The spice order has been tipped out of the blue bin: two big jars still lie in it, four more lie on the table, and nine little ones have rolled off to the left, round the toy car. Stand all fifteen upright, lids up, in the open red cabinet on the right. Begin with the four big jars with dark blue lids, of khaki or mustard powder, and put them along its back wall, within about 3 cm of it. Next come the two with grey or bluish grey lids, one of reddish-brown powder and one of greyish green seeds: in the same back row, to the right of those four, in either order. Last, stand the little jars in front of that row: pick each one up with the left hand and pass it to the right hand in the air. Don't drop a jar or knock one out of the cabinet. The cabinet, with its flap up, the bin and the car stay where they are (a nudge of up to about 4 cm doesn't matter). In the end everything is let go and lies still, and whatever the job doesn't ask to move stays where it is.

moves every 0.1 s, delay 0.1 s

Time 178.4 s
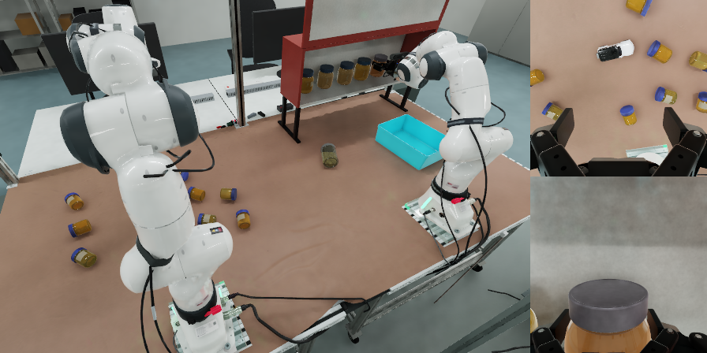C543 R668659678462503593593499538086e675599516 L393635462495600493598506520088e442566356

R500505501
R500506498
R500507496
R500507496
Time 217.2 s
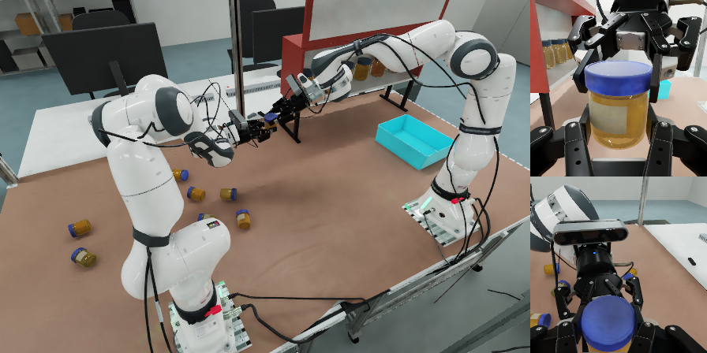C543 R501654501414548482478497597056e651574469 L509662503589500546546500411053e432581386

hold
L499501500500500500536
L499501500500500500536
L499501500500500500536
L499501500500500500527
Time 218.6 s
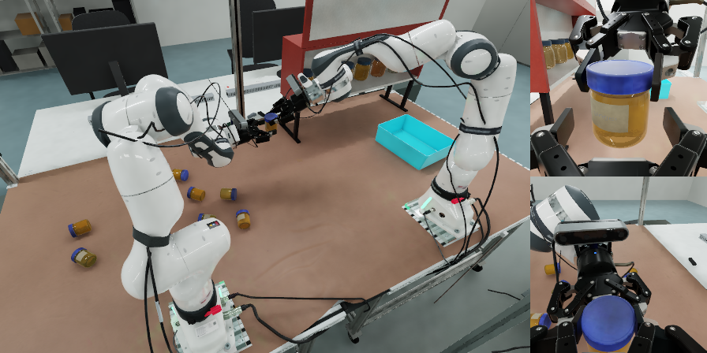C543 R501654501414548481478498597056e652574469 L508662503589501546546500411088e432581386

R511495504 L495501498
R522489507 L491501495
R544488519500503498490 L480501489
R563487530499505497490 L472501483
R582492543499510494490 L457504473499501502500
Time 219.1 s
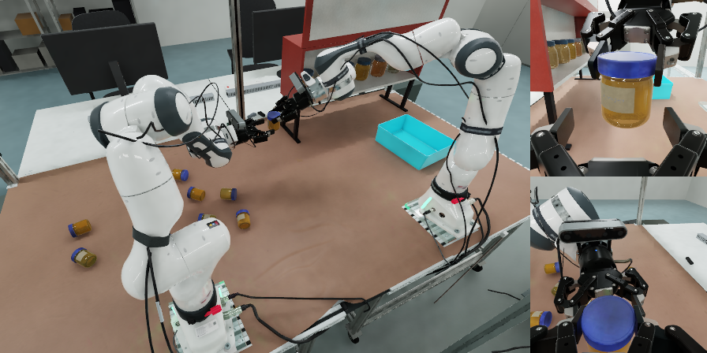C543 R508651504414549484480497598056e657571466 L504662503588500547547499412088e430581385

R593497552498513492490 L445506465498501505500
R598503555498515491490 L431510458495501510500
R599506555498516490490 L422512453492501514500
R597507554498517491490 L418514451489501517500
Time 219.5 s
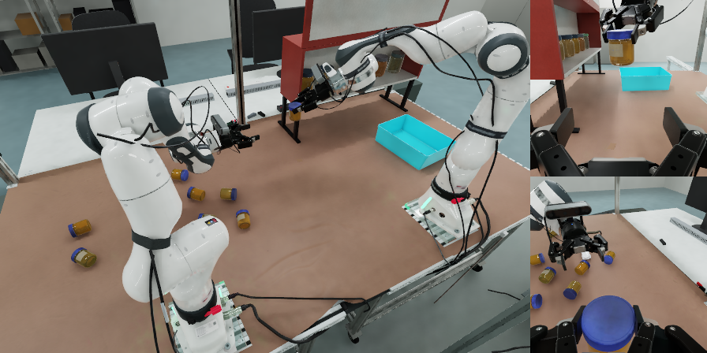C543 R531650520416554495494500600056e669567460 L487666497588504546546501411088e427579380

R594507554499517491490 L418513451488500518500
R592506555499518492490 L419514452488500518500
R591506556499519493490 L420515453488500518500
R590505558499520494490 L421516454488500517500
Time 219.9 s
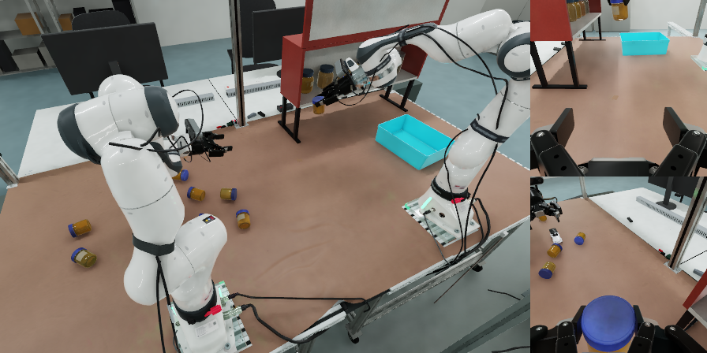C543 R562653541422561512516502599056e680565453 L457673484585527544546501411088e428574370

R590504560500520494490 L421517455489499517500
R589503561500520494490 L421517457489499517500
R588502562500521494490 L421517458489499517500
R587501563500522495490 L420516460489499517500
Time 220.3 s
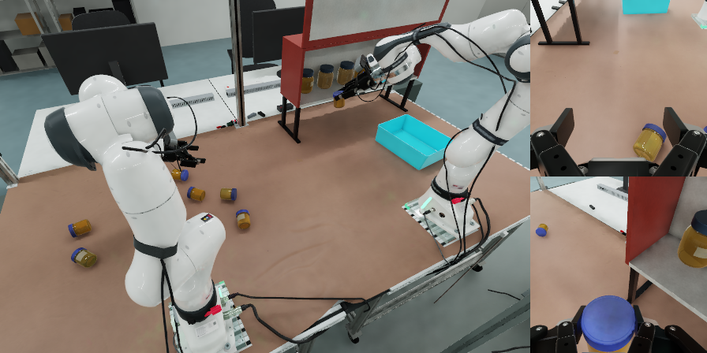C543 R589655559429565527537502593056e685564449 L431681470579546541546501411088e427572365

R586501564500522496490 L418516463489498517500
R586500564501522496490 L416516466489498517500
R586500565501522497490 L415517468489498518500
R586500566502522497490 L414518469489498518500
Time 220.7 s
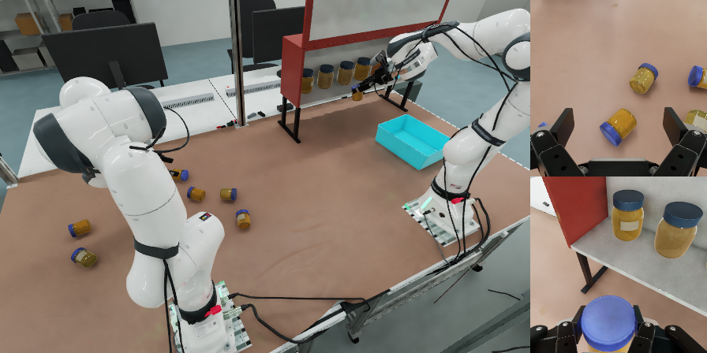C543 R615655578439566543558501581056e687564450 L405687457569563536546501411088e424572362

R585501568502522497490 L413519470489498518500
R585502571503522498490 L411520471489498517500
R585504574503522498490 L410521472490498517500
R586505575504522499490 L409520472490498517500
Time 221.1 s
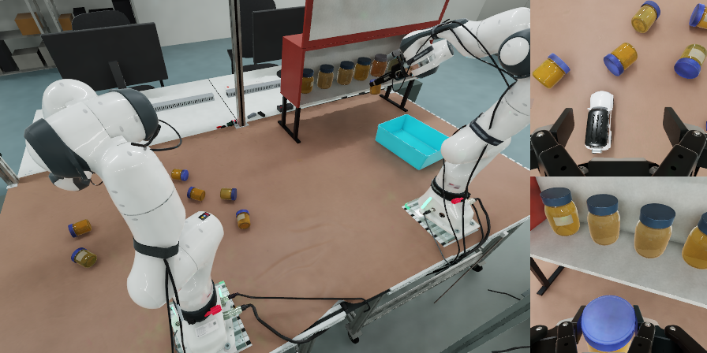C543 R642654594451565557575500566056e687564453 L379692445554579529547501412088e420573361

R586505576505521500490 L408520472490498517500
R588505576506520501490 L408518472489498517500
R590504576507520501490 L407517472489498517500
R592503577509520500490 L407519472489498517500
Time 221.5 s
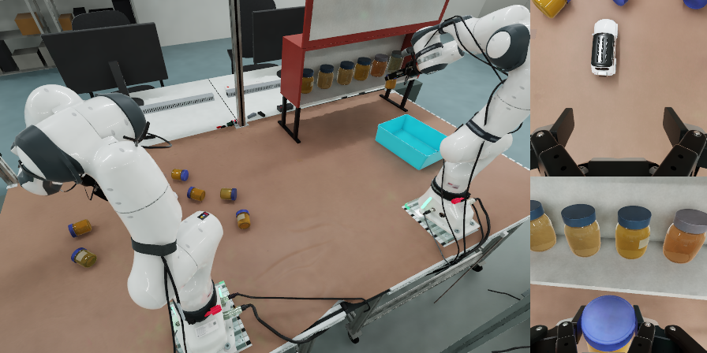C543 R669654611462561569588501547056e686565464 L352698434539590521547500412088e413576362

R593503577509520500490 L407522472490497517500
R592504579510519500490 L415530476491497516500
R591505581510518500490 L423537479491498515500
R577507590509515500490 L444542488493498511500
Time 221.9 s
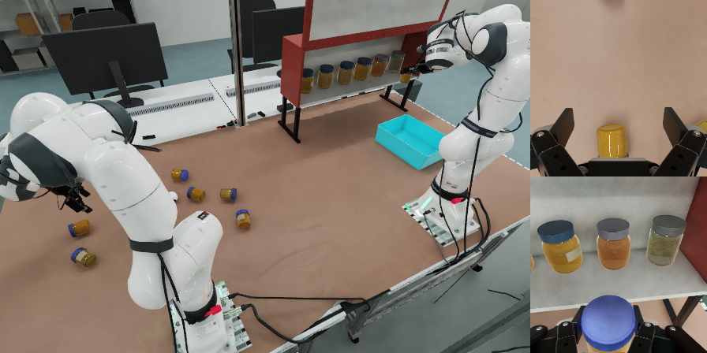C543 R696653628476553581596501527056e686570478 L327705423523596513548501412088e405582365

R564509599508512500490 L461543495495499507500
R536513605506508499490 L477530502497499504500
R512517607504504499490 L485516504498499503500
R498520594502502499490 L489503505
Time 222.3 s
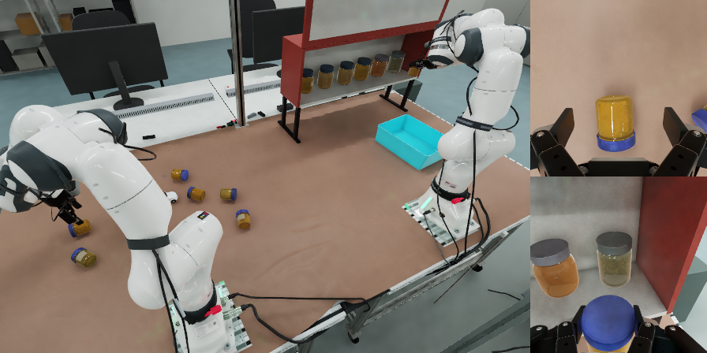C543 R710653652483548586598502518056e685579496 L320717421519598510549499413088e399588367

R494520580e486559564 L491496504
R497516555500500497490e489544544 L492494504
R501510534500500496490 L493495503
R503506520500500496490 L495496503
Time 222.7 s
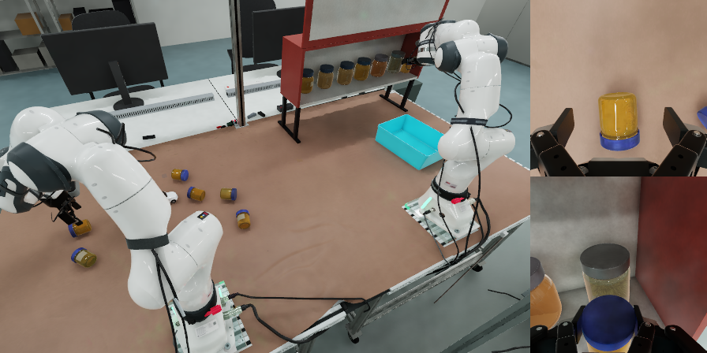C543 R708657668484547587599504516056e683590510 L318716421518598510549500413088e398589368

R504503511500499496490 L498498502
R505503508500499496490 L500500502
R504505507500499496490 L501501502
R503507507499499497490 L501501501
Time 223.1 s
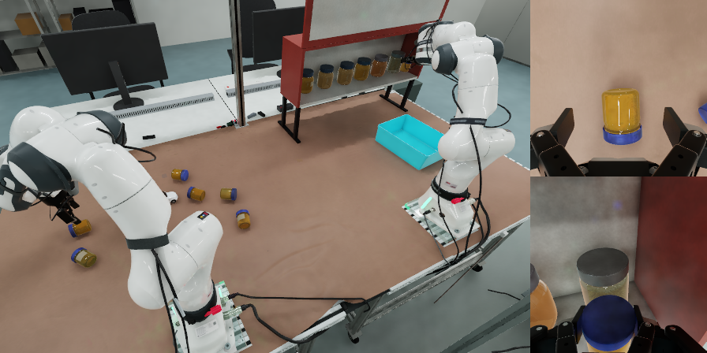C543 R708656670484546587599502516056e682592512 L317715422517598509549500413088e398589368

R501508506
R500507505
R499503503
hold
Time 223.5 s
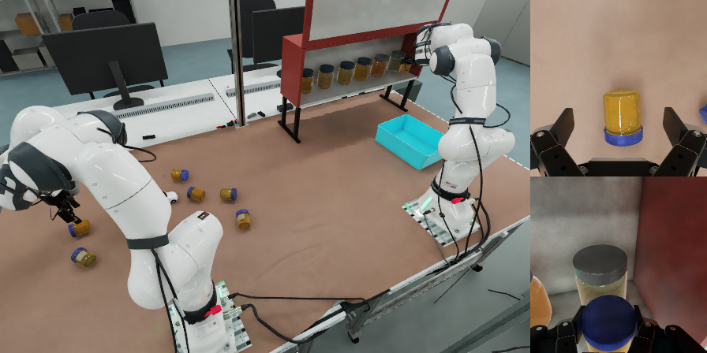C543 R709659672485548587598500517056e682594514 L318715422517598509549500413088e399589368

R500497499
R501497498
R501498497
R500499497
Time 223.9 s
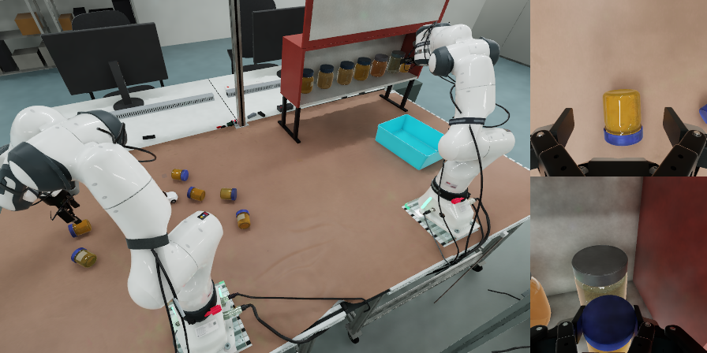C543 R709659673485547587599500517056e682594514 L317715422517598509549500413088e398589368

R500499497
R499499497
R499499497
R499499497
R499499497
R499499497
R499499497
R499499497
R499500497
R499501498
R499501499
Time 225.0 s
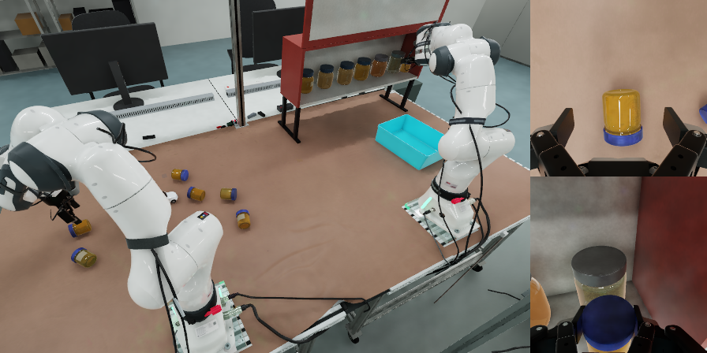C543 R709658672485547587599500517056e682594514 L317716422517598509549500413088e398589368

hold
hold
hold
hold
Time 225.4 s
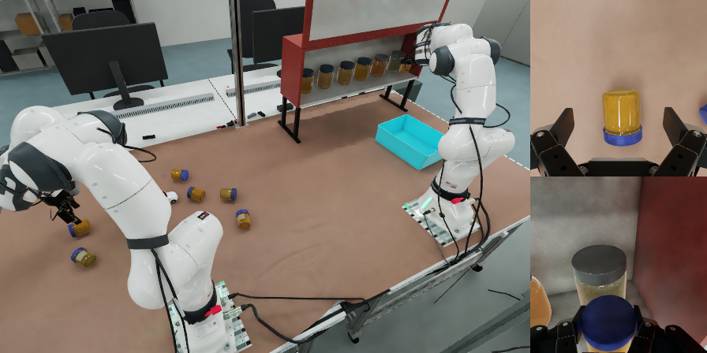C543 R709658672485547587599500517056e682594514 L318716422517598509550500413088e398589368

hold
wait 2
R501504501 L501511500
R502509502 L501522500
R502514503 L500536500
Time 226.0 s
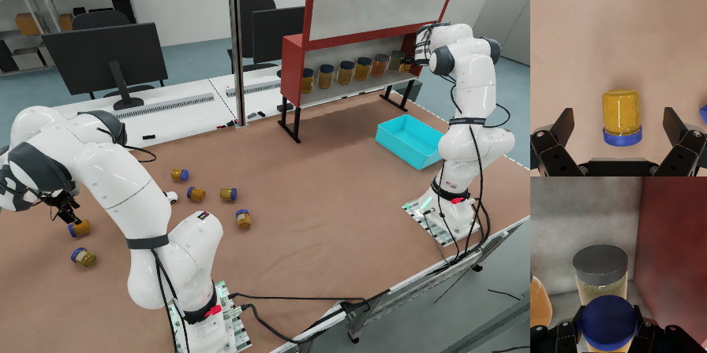C543 R709659672485548587599501517056e682594514 L318717422516598509550500413088e398590369

R502518504 L500545501
R503519505 L499543502
R504519506 L499537504
R505517507 L499524505
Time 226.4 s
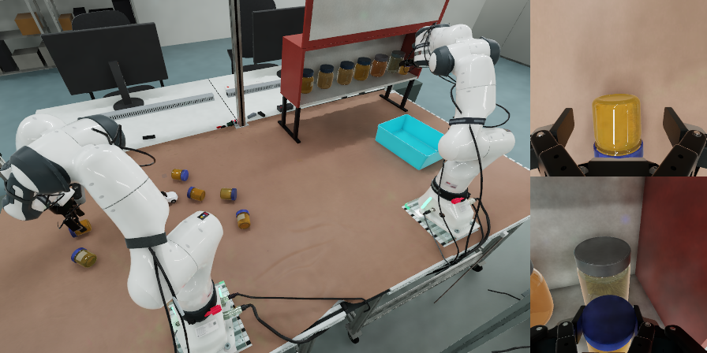C543 R708662671484549586598501518056e682594514 L318728420516598508550499414088e395593371

R505515507 L498513507
R505511507503501500490 L497504508503501499500
R505507508503501500490 L496499508503501499500
R505505508503501500490 L496498508503501499500
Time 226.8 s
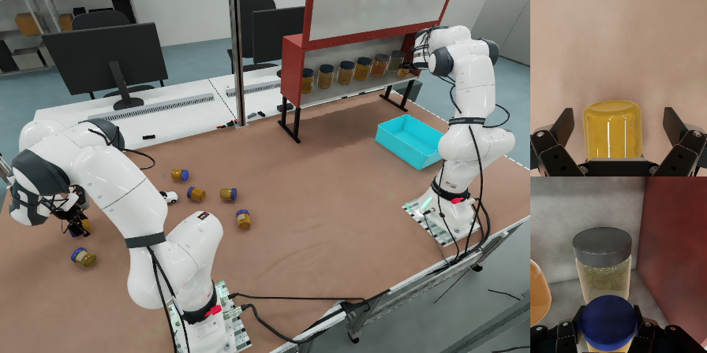C543 R708665671484549586598501518056e682595515 L319734420516598507550498414088e393596372

R505504508503501500490 L496498508503501499500
R505503508503501500490 L497498508503501499500
R505503508503501500490 L497499508503501499500
R505503508502501500514 L497499507503501499460
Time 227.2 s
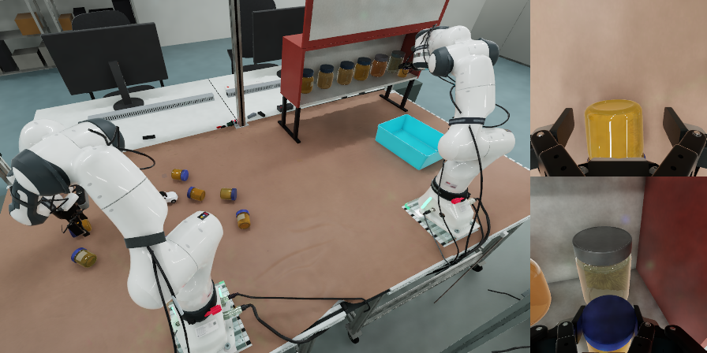C543 R708666671484548586598500518056e682596515 L318733421515599507550499413088e393596372

R504502508502501500514 L498500505502500499460
R503498502501501500514 L499501503502500498460
R502496495501501500510 L500501501501500498460
R503491481 L501499500501500498460
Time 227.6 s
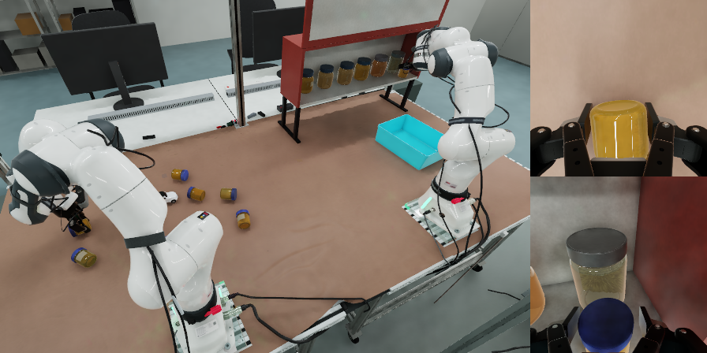C543 R709666673485547587599500517070e683596515 L317733422516598509549500413053e393596372

R505486469 L501498499500500499460
R493482451497497499519 L502488499500500499460
R479479435495494498519 L502478499500500500460
R454482422492489497518 L511463503499496498490
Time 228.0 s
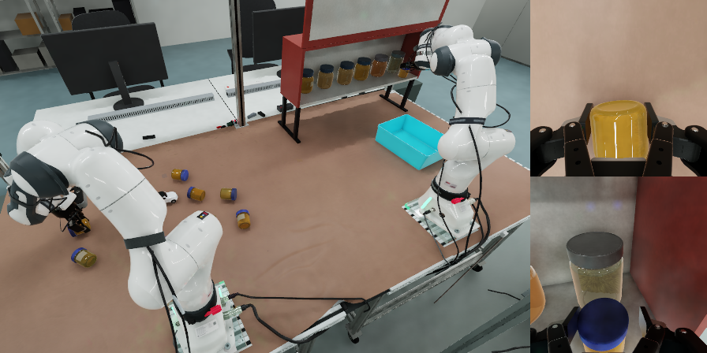C543 R711663669485546588598499517077e683593512 L317732422517598510549500413053e393596371

R433488413490485495505 L520450507499492496490
R418495409488481495500 L546446516497480491490
R414500407488480494500 L568448524496469486490
R417503408488480494500 L587456529493463483490
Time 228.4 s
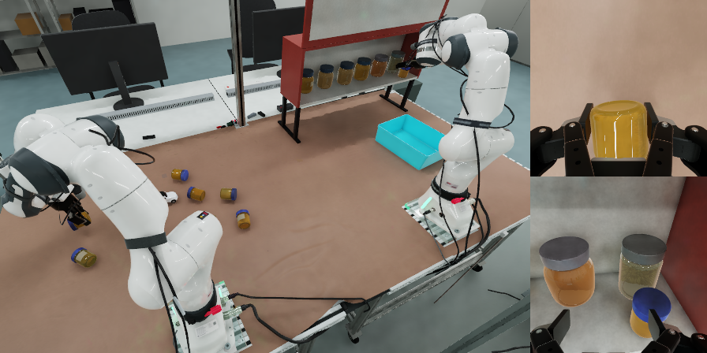C543 R690657651474552581594495533088e681579497 L324721427523596513561496421053e397591370

R421503409488481495500 L598463530491460481490
R424503411489481496500 L601468528488460480490
R425502412490481496500 L601469525487460480490
R425501412491480497500 L599469523485460479490
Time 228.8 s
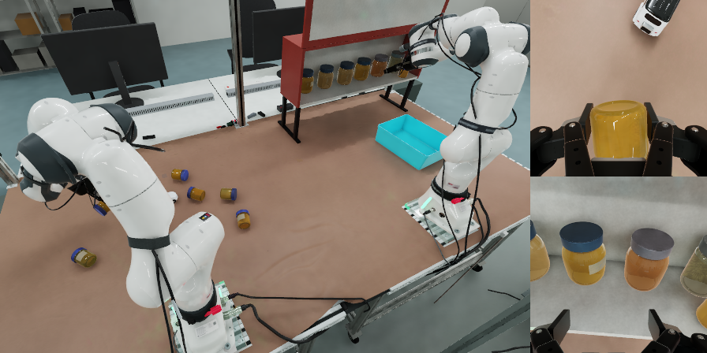C543 R666656632461559571585494552088e681571482 L350712441539591518583474450053e406584370

R426500412491480497500 L597468522484460479490
R426500412492480498500 L596468521483461478490
R428499412492480499500 L595468521482462478490
R429499412493479499500 L595468520481463477490
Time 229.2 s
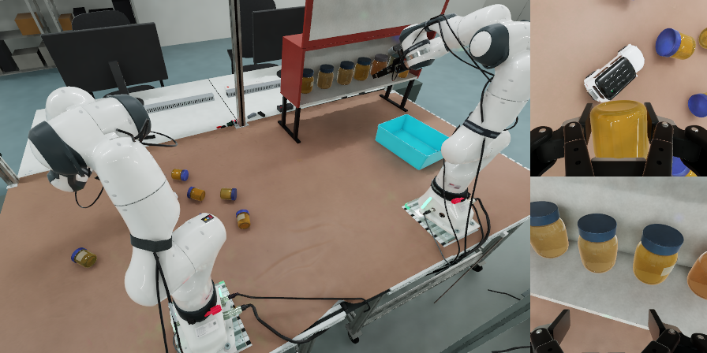C543 R642654613449563559573495568088e682567470 L377704452552582523585449489053e414579370

R430499412493479499500 L595468520480464476490
R432499413493480499500 L594469519479466475490
R433499413494480499500 L594469519478467475490
R434499414494480500500 L593470519476468475490
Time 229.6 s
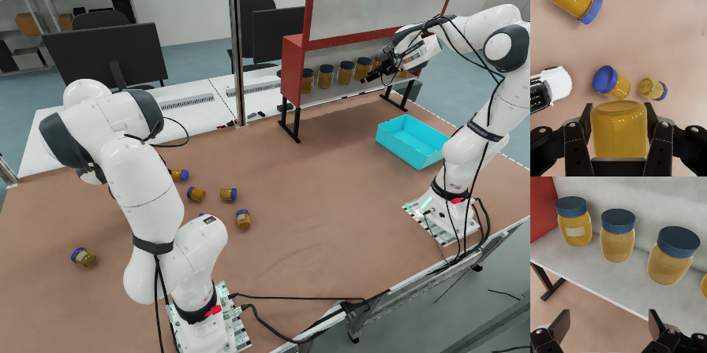C543 R622652596439564546558497581088e684565461 L401697462563572529569431521053e421576370

R436499414495480500500 L592470519475469474490
R438499415495481500500 L592471518473471473490
R439499416496481500500 L591471518472472472490
R439499417496481501500 L590472518471474472490
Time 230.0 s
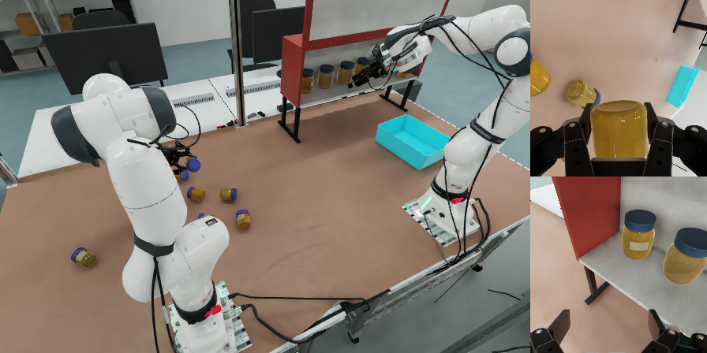C543 R596649573428563529538500593088e685564455 L432687475574557536531424557053e428573370

R439498417497481502500 L589473518470476471490
R439497419497481503500 L588474518469478471490
R439497420498482504500 L587475519468479470490
R440496422499481504500 L586476519467481470490
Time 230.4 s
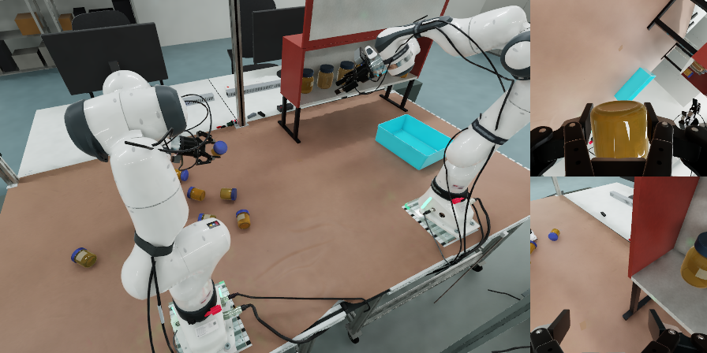C543 R576647555422561515521502598088e684564452 L455679484581543539497436577053e433573372

R439494424499481505500 L585478521467482470490
R438494427499482506500 L584481523467485472490
R436496430499482506500 L583484526467487473490
R433500434500483506500 L577485528471490477490
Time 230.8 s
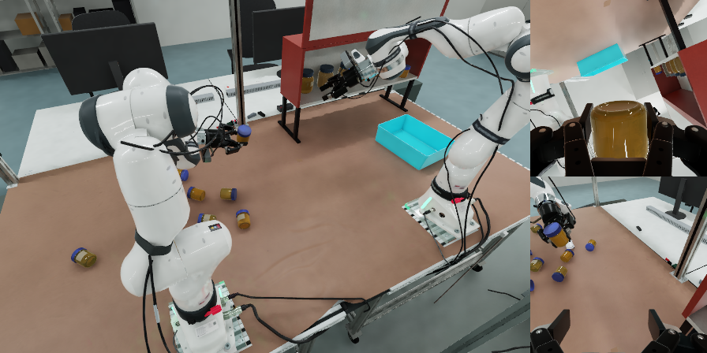C543 R553642530416555498499502600088e682564452 L485668494587525543465471589053e438574375

R430503437500484506500 L570486529475492480490
R432506444500486505500 L556490526481495486490
R434508450500488504500 L544493522485496491490
R444510463500492503500 L525500514489497496490
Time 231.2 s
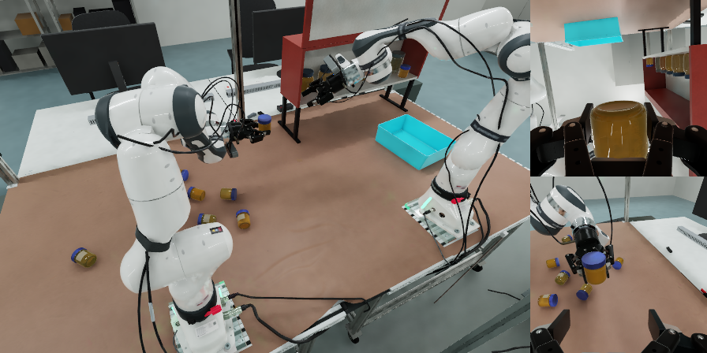C543 R532640512414548484482500598088e676565455 L505662502588517544457494590053e441575379

R453512473500495501500 L512504507492498499490
R471512486 L504506502494498501490
R486511493 L502507499494499501490
R496509498 L502507498494499501490
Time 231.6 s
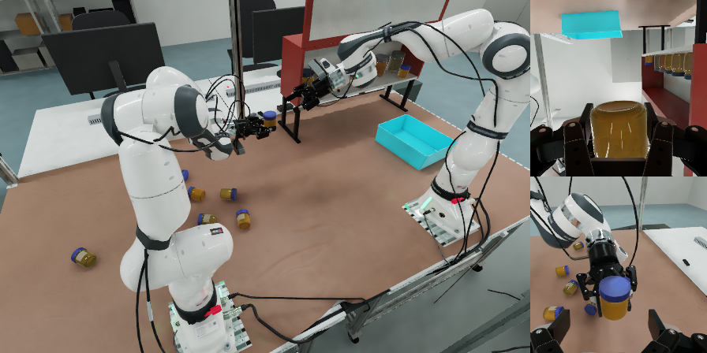C543 R521641506413546480477500597088e669567460 L508661504588516544456496590053e441577381

R502508498 L502507497494499501490
R504508497 L503506497495499501490
R504508497 L503505497497500502490
R504508496 L502503497
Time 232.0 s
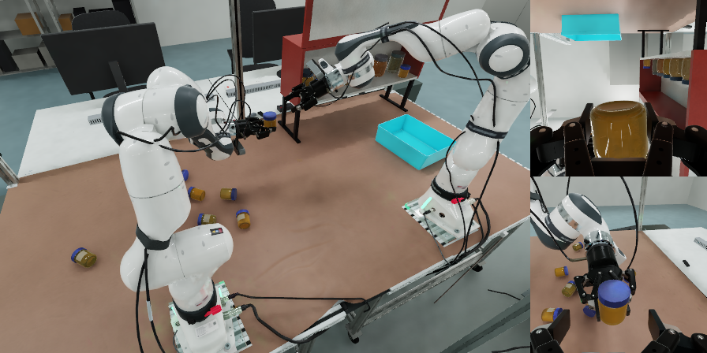C543 R520641506413546480477500597088e667567460 L508663504588518544455500589053e442577382

R504508495 L500501497
R504506496 L498500498
R504503498 L497499498
R503500500 L498498498
